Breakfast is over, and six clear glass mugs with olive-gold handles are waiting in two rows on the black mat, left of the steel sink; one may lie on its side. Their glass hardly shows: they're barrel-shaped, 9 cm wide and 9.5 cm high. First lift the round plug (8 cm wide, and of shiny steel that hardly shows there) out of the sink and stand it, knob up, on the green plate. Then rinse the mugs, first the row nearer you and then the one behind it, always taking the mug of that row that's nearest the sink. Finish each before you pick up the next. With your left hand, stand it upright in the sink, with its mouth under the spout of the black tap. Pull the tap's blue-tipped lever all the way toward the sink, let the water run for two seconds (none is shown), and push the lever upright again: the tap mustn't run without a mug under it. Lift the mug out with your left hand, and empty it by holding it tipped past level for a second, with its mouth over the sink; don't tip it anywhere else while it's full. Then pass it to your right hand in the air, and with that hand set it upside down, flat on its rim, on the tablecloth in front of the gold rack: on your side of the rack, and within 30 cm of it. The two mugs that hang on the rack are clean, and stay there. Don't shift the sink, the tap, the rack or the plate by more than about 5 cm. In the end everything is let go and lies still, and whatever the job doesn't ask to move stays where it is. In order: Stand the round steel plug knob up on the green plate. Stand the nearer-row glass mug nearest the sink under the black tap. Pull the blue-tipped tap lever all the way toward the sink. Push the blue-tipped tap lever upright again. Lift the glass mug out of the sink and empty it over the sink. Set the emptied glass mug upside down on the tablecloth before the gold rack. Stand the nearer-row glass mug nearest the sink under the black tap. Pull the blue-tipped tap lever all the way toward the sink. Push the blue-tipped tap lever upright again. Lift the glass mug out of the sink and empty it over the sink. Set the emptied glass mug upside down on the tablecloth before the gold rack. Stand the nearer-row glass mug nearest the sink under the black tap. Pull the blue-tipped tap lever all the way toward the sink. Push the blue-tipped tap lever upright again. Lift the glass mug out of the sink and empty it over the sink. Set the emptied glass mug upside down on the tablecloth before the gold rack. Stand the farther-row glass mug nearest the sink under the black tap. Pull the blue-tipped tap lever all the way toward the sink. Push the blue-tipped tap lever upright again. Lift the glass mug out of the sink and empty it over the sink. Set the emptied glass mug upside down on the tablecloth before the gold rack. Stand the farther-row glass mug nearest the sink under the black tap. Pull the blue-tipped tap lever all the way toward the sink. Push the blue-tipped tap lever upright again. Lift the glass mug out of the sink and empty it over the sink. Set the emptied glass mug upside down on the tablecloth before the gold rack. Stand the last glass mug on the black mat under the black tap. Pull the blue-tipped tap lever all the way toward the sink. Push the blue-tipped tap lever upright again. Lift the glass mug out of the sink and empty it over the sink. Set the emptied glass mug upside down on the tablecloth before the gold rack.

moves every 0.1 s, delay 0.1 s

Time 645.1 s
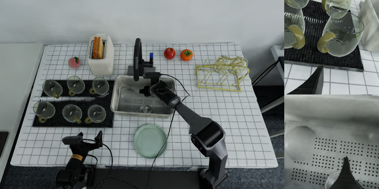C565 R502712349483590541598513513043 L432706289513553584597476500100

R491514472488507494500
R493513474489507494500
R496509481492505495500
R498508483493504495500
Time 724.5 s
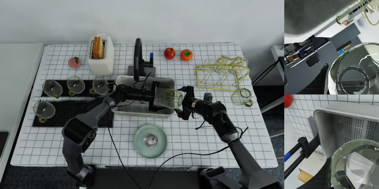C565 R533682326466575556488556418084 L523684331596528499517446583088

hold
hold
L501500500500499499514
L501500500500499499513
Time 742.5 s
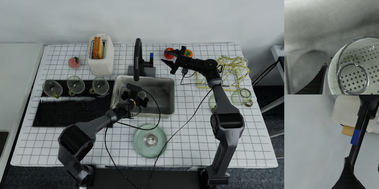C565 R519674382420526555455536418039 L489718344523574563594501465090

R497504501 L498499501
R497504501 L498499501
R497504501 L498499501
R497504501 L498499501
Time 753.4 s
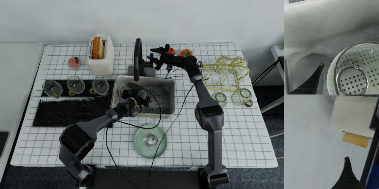C565 R502683394419526553456533417039 L489717345522574563594502465099

R503499501
R502499501
R502499501
R502499501
R502499501
R502499501
R502499501
R502499501
R502499501
R502499501
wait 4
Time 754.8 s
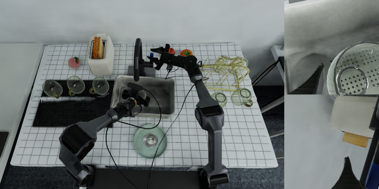C565 R502683394419526553456533416039 L490717345522574563594502465099

R501500501500501500526 L500500500499500500460
R501500501500501500526 L500500500499500500460
R496501498500499500513 L500500499500500500460
R490504495 L500500499500500500460
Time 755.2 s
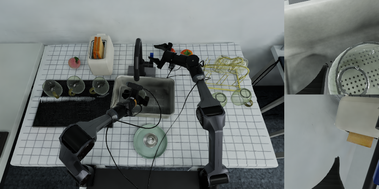C565 R505682396421526555454534418064 L490717345522574563594502465089

R490504495 L500500499500500500460
R490503495
R490503495
R492503494 L500497499
R493503494 L500494499500500499490
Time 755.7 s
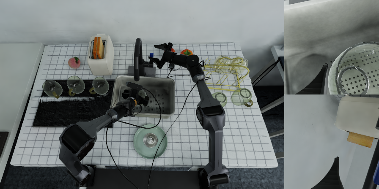C565 R505682396421526556454534418065 L490717345522574563594502465089

R496501492 L500490500499498498490
R499501489 L499486500498496496490
R503500486 L499482500496493493490
R506498483 L498479501494491490490
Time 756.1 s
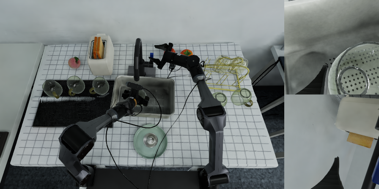C565 R506682395421526556454535419065 L490717345522576561594499467089

R509495479498498500500 L498478502492490487490
R510494475498497499500 L499478503491489485490
R511493471498497497500 L501479503491489483490
R512493469498497496500 L502480504490489482490
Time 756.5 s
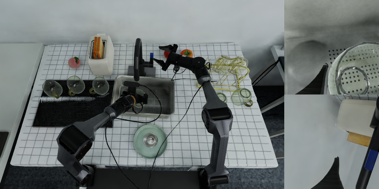C565 R512680391423527558452536420065 L488715344523581553597485480089

R512494466498497494500 L505479504489490482490
R512495463498496491500 L508478505489491481490
R511497460497496489535 L512479504488492480490
R510498458497496488535 L515480504488493480490
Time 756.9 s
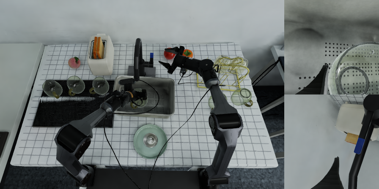C565 R519676383426533559454540421072 L489712344532585543594466496089

R509500455496497488520 L518481502487494480490
R508501454495497488500 L519481501486495480490
R508501454495498488500 L520481499486495480490
R507502454495498488500 L520481498486496480490
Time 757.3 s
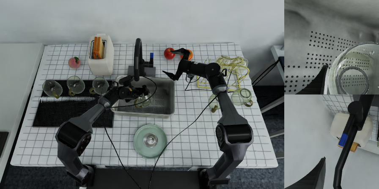C565 R524673371432543559460546420099 L493708344546584530586449511089

R507503454496498488500 L520481497486496480490
R506504454496498487500 L520480496486496479490
R505504454496498488500 L521479495486496479490
R505504454496498488500 L521479494485496479490
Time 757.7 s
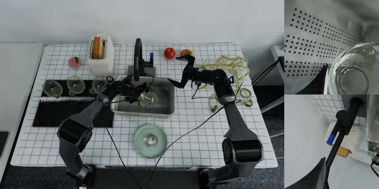C565 R529670359439553560466550421099 L498706343560578518573437526089

R504505453496498488500 L522478492485496479490
R505506453496498488500 L522477491485496479490
R505507452495498488500 L524475489484496479490
R505508452495498488500 L525474487484495479490
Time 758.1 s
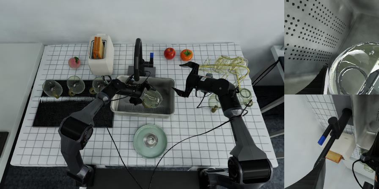C565 R533668346448560561471555422099 L503702342573567509558431542089

R505509451495498488500 L526472485483495480490
R506509451495498488500 L527472483482495480490
R507510452495498488500 L530470480481495480490
R508511453494498488500 L532469479480496480490
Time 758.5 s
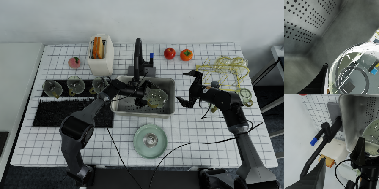C565 R536666334456565562477559422099 L509697339584554505542430558089

R504512466494498492500 L523474484486498485490
R504513472494499493500 L521474485487498486490
R503513475495499494500 L519474486488498487490
R503513475495498494500 L519474486488498487490
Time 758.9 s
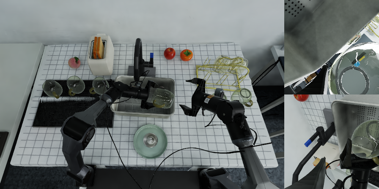C565 R538666325462568563481560423099 L515693336590543502529436571089

R502512479494498495500 L516475488491499489490
R501512481494498496500 L514476488493500490490
R500513482494498496500 L512476489494500490490
R500513483495498496500 L511476489494500491490
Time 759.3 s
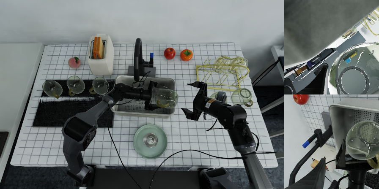C565 R540665321465569563483561423099 L519690334593537501523441577089

R500513484495498496500 L510476490495501491490
R500513484494498496500 L510476490495501491490
R500512485494499496500 L510475490495501491490
R500512485494499497500 L510475489495501491490
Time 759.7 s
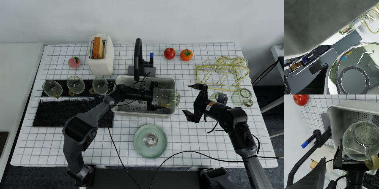C565 R540665319466570563484562423099 L521689333594534501519444581089

R500512487495499497500 L508477490497501493490
R499513488495498497500 L506479491498502494490
R498513489494498498500 L504480492499502494490
R498513490494498498500 L503480493500502494490
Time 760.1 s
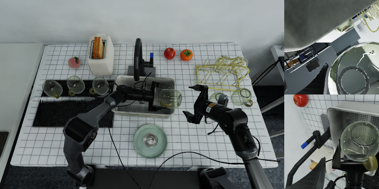C565 R541665318467570563484562423099 L522688332595532501517446583089

R498512490494498498500 L503480493500502495490
R498512490495498498500 L503481493500502495490
R499510492496498498500 L503483494500502495490
R500507495497499499500 L502488496500501496490
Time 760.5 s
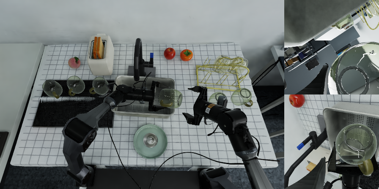C565 R540667317467572561486559421099 L523685332596529500516446583089

R500503498 L501493498
L500498499
L500500500
hold
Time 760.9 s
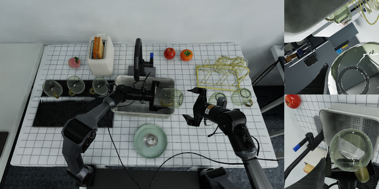C565 R540668316467574559486558420099 L523683331596526500515446583089

hold
R498503502
R496505505
R491513512499500500500
R488518518
R490516517
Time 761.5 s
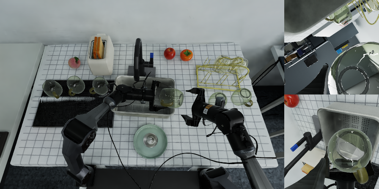C565 R538671317467574558487557419099 L523683331596526500515446583089

R491515516499501500500
R492513516
R492513515
R493511513
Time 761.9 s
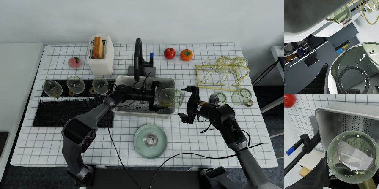C565 R536675321467576556488556418099 L523683331596527500515446583089

R495510511
R496509510
R496509510
R495508510
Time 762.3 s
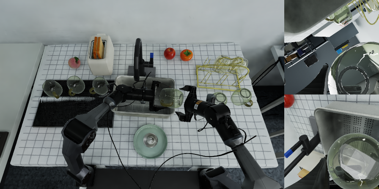C565 R534678323467576556488556418099 L523683331596527500515446583089

R496507509
R497506508
R498506508
R498505507
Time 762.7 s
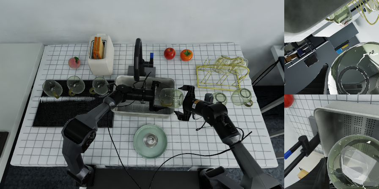C565 R533680324467576556488556418099 L523683331596527500515446583089

R498504506
R499503505500501500460
R499502504500501500460
R499503503500500500460
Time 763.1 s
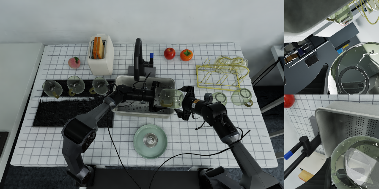C565 R533681325467575557487556418085 L523683330596527499516446583089

R499503503499500500460
R499502503499500500460
R499502502
R499501502
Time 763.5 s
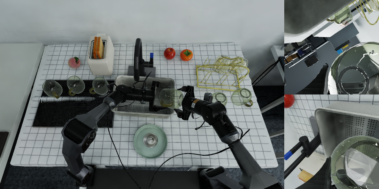C565 R533681325467575557488556418085 L523683331596527500515446583089

hold
hold
L501498499
L501498499
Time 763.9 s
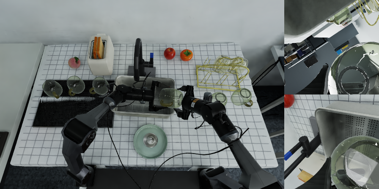C565 R533681326467576557488556418085 L523683331596527500515446583089

L501498499
L501498499
L501498499
L501499499
L501499499
L501499499
L501499499
L501499499500501500514
L501499499500501500512
L501499499500501500510
R500497499 L498504501
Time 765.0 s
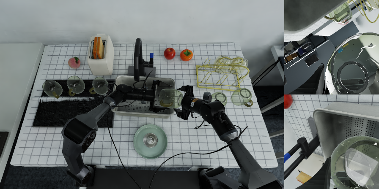C565 R533682326468577555488555417085 L524682330597526498516445582099

R500496499 L497506504
R500496499 L496506504
R503494499 L494506504
R506493498503500500490 L491506504500498502500
R512491496504498499490 L484503499501498503500
R519490495505495496490 L477502496503498504500
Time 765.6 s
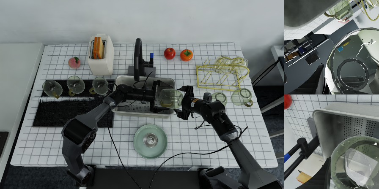C565 R533682325467577555488555417085 L523681329597525498516445582099

R523489496507491493490 L469501489506497506500
R524488498508488492490 L464503482509497508500
R518488500508490494490 L472507484508498508500
R515489503509489493490 L472511482510498509500
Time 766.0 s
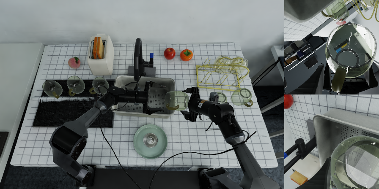C565 R540681323467577554499557418085 L514676326596527503514441580099

R514490505510488492490 L469514479512498511500
R513491506510488492490 L470515479512498511500
R513493508511487490490 L467516480514499513500
R514494510512485489490 L463518481516499515500
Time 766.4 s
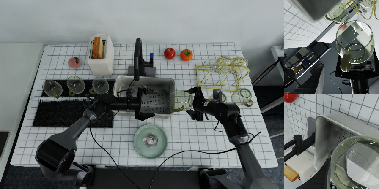C565 R544681324467577555516562423085 L506675318594532508517433572099

R511494509510488492490 L471518487512499513500
R511496512511487491490 L471519492513500514500
R511499514511485490490 L467520496515501516500
R513502517512482487490 L462520499517503519500
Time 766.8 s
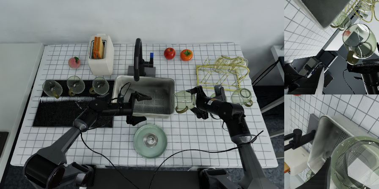C565 R547681325465576556534565432085 L497675313590540514524424561099

R514502520513481486490 L461520504518504520500
R513502521514481486490 L461520508518505521500
R513501522514481487490 L461519509517506521500
R513501523514482487490 L460517511516507521500
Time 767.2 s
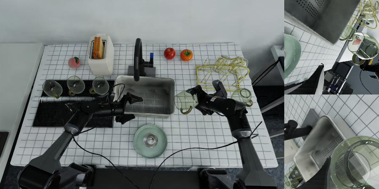C565 R551684329463576554557564449085 L485677314583552522539419544099

R513502523514482487490 L459514513516507520500
R512502523515481486490 L459513515516507520500
R512501524516481486490 L459513516516507521500
R512502524516481486490 L458514518516507521500
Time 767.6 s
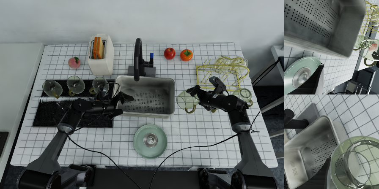C565 R553688333461576553575559471085 L474679318573562528556422527099

R512503524515482487490 L458514519516508522500
R511505524515482487490 L459516519515508522500
R510506524515482486490 L458517521514508522500
R510507525515481486490 L459520522513507522500
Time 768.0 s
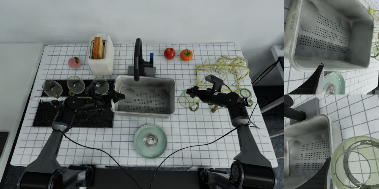C565 R556693337459575552586550496085 L462681324562570536572431508099

R510508525515481486490 L459521524513507522500
R509509525514481486490 L459522526513507522500
R508510525515482486490 L458522528514507522500
R507512525515482486490 L458522528514507522500
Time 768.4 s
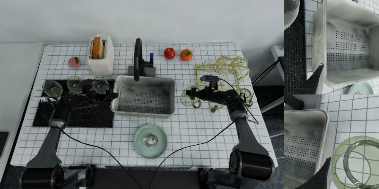C565 R557700342457575550590537522085 L452685330551575542584447492099

R507515525515482485490 L458522528514507522500
R505518525514482485490 L460523529513506522500
R504519525513483486490 L462524529513506522500
R502511520511488490490 L471520521508504517500
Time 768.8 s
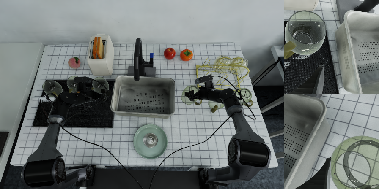C565 R558709347458576549587520545085 L441690338540576552592467478099

R501509517509490492490 L475520518507504515500
R500508515508492493490 L477520517506503514500
R499509514508492493490 L478520517506504514500
R499505513507494494490 L482519513504502511500
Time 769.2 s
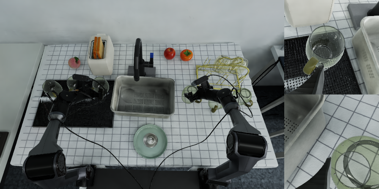C565 R559715350458577549582509556085 L435693344531575558594483471099

R500503511506496495490 L485518510502502509500
R500502509505497497490 L486518509501501508500
R500502508504498497490 L486518508501501507500
R500503507503498497490 L487517508501501507500
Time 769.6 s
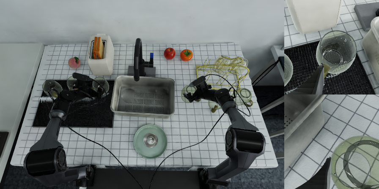C565 R558718352459576550580504560085 L432696347528574561594492467099

R501505506502498497490 L488516507501500507500
R501506504502498498490 L488516506501500507500
R501507503 L488516506501500506500
R502507502 L490516504499500505500
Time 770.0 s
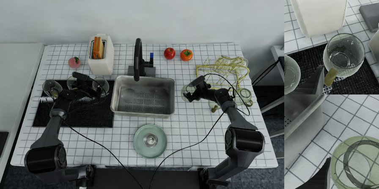C565 R558718354459576551578501562085 L430697349525573564594498466099

R502507501 L493516501498500504500
R502507500 L493515500498500503500
R502507500 L493514500498500503500
R502506500 L494514500498499503500
